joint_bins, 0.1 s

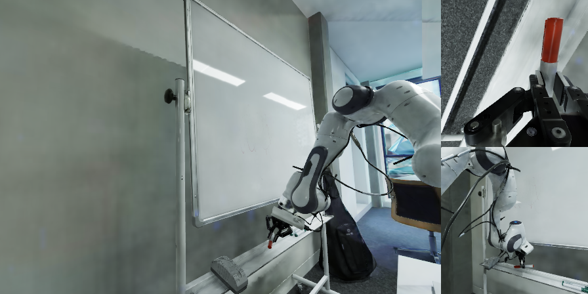R joints -41 37 23 -134 -17 191 57, 585 -113 78, 44 10 -89, 80 40 44, 19. Camera 118 689 439, 70 -71 8, -71 -70 -3

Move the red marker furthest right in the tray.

127 128 129 128 128 128 127 0
